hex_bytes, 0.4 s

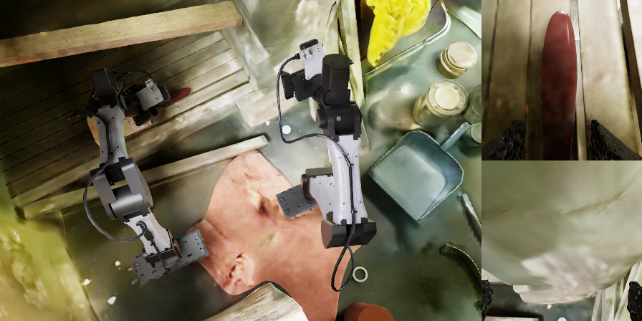R 147 1015 485, -32 58 75, 92 -1 40, 94. L -237 1200 464, 54 74 40, 43 16 -89, 47. Camera 1513, 0 97 23, 100 0 0

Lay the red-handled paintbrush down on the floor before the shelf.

8008008008008008000007F97FF7FF800800800823
